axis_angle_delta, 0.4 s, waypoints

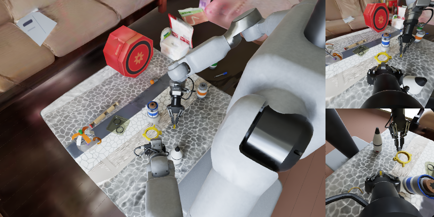R 330 -41 29, -28 40 -87, 82 57 0, 10. L 346 115 63, 54 -48 -69, -67 -75 0, 18. Camera 28 449 992, 36 -46 -82, -79 -62 0

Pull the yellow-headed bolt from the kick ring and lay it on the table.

right position: -0.1 0.0 -0.7; rotation: -0.33 -0.87 -0.37 0.2; gripper: 0.0
left position: 0.0 0.0 0.0; rotation: 0.17 0.74 -0.65 0.1; gripper: 0.0
